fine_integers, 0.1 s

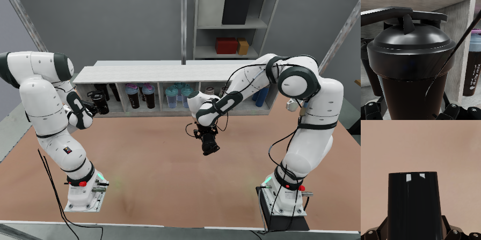R 263 -160 98, -10 -33 -94, 4 -94 33, 77. L 514 588 180, 94 -29 -19, -30 -95 -3, 77. Camera -441 -3 967, 71 2 -70, 2 -100 -1
26344,-15969,9814,27981,274,-1502,7731,51398,58845,17980,22637,-3804,18824,7698

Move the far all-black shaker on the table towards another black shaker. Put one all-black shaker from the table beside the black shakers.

26632,-15355,9330,27921,295,-1394,3658,49210,58286,15625,23084,-3622,18093,3762
